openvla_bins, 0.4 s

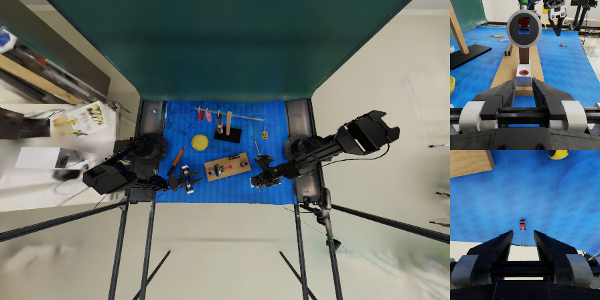R 207 194 720, 1 44 90, 99 -10 3, 32. L -138 148 726, 96 -24 16, 27 94 -19, 20. Camera 802, 0 -20 -98

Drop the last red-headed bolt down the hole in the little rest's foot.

128 129 128 129 128 128 131 128 128 128 128 128 128 78
